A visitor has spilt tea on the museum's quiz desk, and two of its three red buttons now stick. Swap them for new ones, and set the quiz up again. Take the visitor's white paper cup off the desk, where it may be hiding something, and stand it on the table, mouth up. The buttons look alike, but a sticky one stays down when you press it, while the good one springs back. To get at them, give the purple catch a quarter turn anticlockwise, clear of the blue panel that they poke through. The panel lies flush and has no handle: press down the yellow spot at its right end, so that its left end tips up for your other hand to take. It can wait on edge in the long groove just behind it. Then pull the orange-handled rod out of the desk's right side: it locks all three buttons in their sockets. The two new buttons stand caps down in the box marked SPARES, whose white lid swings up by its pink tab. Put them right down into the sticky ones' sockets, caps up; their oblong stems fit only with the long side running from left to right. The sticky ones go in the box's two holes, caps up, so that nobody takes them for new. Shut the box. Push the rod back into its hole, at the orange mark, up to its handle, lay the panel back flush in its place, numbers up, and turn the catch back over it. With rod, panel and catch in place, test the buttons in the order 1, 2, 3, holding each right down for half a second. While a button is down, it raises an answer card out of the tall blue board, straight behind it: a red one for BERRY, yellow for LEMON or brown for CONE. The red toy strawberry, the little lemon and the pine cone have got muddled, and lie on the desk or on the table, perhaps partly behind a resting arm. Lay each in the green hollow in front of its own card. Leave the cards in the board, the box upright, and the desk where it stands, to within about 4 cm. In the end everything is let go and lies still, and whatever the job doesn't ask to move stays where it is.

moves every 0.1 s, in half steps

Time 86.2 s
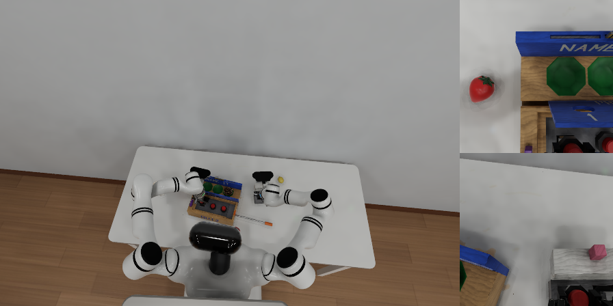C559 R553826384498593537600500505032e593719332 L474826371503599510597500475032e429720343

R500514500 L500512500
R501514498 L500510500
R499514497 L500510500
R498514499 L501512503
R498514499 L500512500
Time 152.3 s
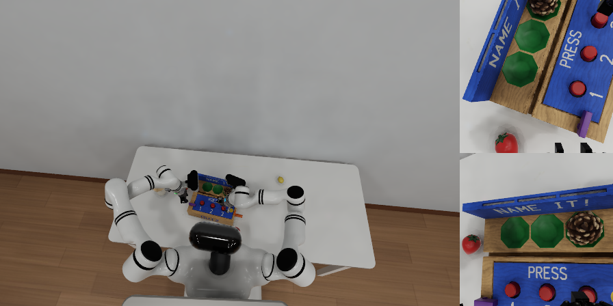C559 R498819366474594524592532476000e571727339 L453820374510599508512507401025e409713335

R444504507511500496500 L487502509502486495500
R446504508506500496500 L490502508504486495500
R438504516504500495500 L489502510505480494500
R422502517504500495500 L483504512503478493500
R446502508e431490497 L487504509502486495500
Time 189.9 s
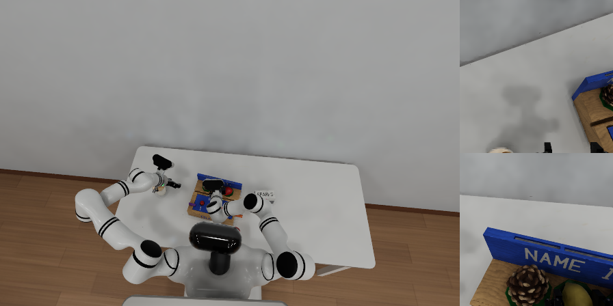C559 R494828392500577564600499501041e535729335 L440802388520591535587500451052e394701320

hold
hold
R501478489
R501456478
R514444474497502501500
R530444472495506502500
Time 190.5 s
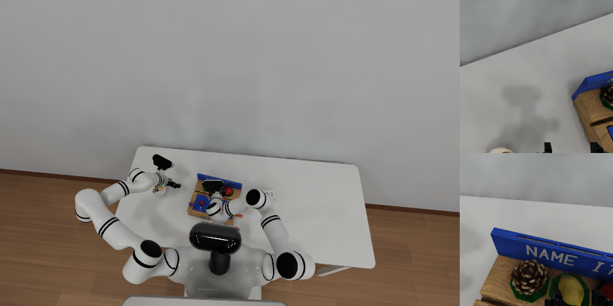C559 R494822387499578563600500501041e537725337 L440802388520591535587500451052e394701320

R552454473491508500500
R563464474487508500500
R566472475486510502500
R568476476486512502500
R569476474484512501500e555456510
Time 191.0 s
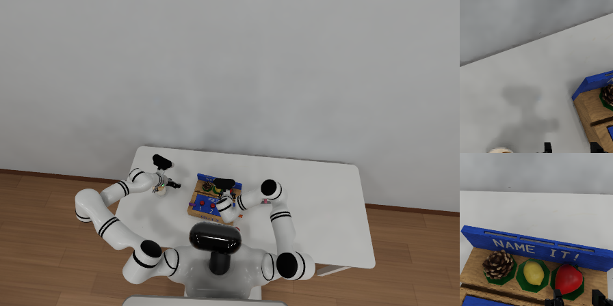C559 R509814378502586552600501493041e551713342 L440802388520591535587500451052e394701320

R567476473485512500500e554456507
R566474475487510500500
R566476471484510501500
R570478472484512501500
R567476473486512502500
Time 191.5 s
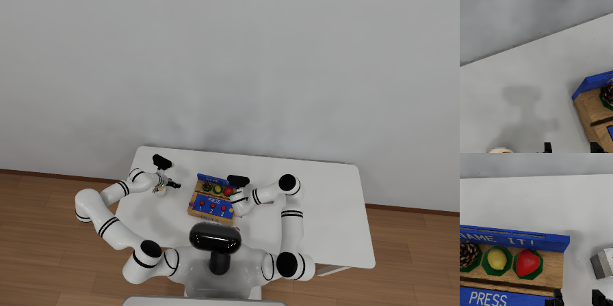C559 R524808370505592539599500485041e565704342 L440802388520591535587500451052e394701320

R563478474486512502500
R556480479488510501500
R544484485491508500500
R535488485493506501500
R528490486493506501500
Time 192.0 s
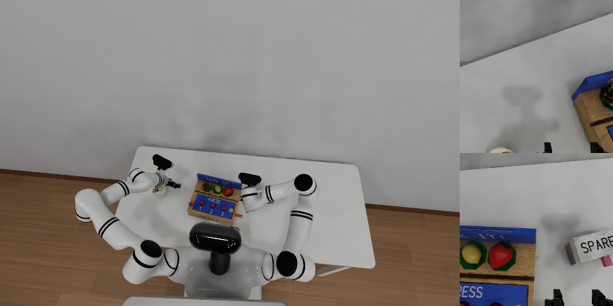C559 R534804365507595531598500479041e575699340 L440802388520591535587500451052e394701320

R525494489495504502500
R519494491496504500500
R518496490e512484492
R516494494497502501500
R515492496497502501500
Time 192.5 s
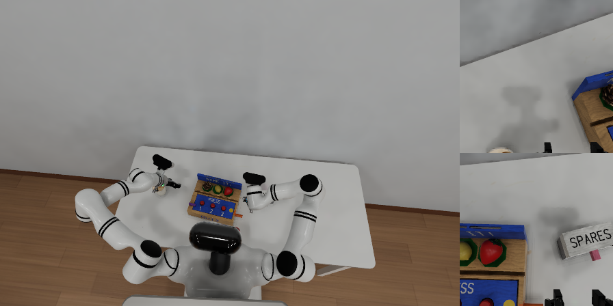C559 R539803363507596527597500477041e579696338 L440802388520591535587500451052e394701320

R516494494496504500500
R512498492
R508498497
R504500500
hold
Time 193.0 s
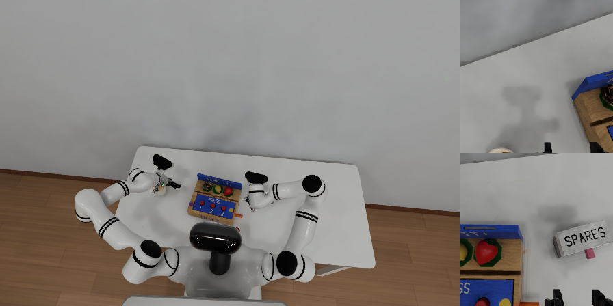C559 R541802362507597525597499476041e581695337 L440802388520591535587500451052e394701320

hold
hold
hold
hold
hold
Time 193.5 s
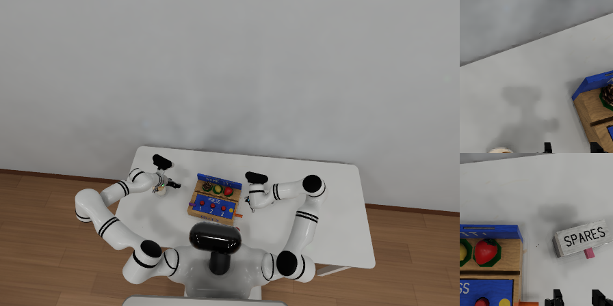C559 R541802362507597525597499476041e581695337 L440802388520591535587500451052e394701320

hold
hold
hold
hold
hold
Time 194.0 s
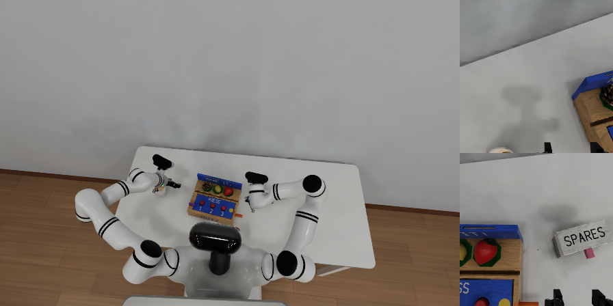C559 R541802362507597525597499476041e581695337 L440802388520591535587500451052e394701320

done
